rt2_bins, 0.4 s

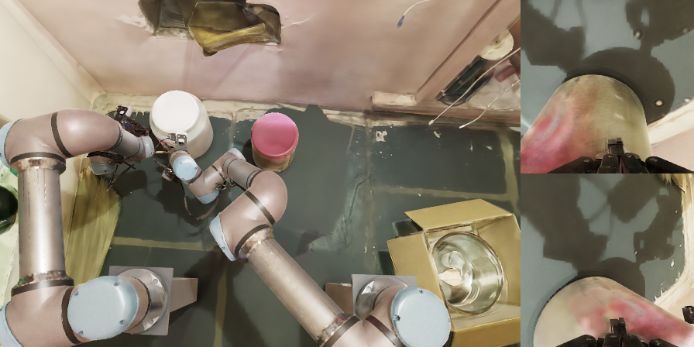R 545 371 187, 47 35 -81, 38 75 54, 1. L 627 487 190, 33 -44 -83, 71 70 -8, 1. Camera 77 1 1629, 26 1 -97, 3 -100 0

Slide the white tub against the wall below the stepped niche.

0 142 120 130 128 129 122 250 144 118 131 127 128 120 250
